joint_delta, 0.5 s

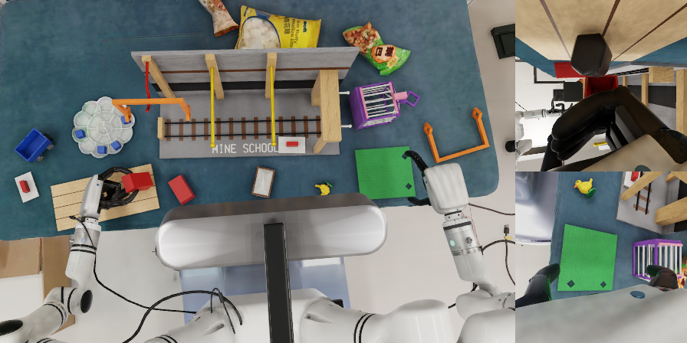R joints 3 -63 -2 -95 -93 86 -11, 292 -376 149, 34 39 -85, 91 8 40, 105, tips -2 71 141, -9 166 143, -18 70 92, -34 75 80, -51 77 69. L joints -9 -88 -11 -68 93 60 -48, 354 310 77, 26 -92 -29, 96 27 1, 41, tips -1 94 123, 17 131 147, 20 69 88, 37 74 78, 53 78 69. Camera 193 3 1127, 15 -1 -99, -10 -100 0

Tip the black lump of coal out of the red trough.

L506549477388452472591459t500500500i500500500
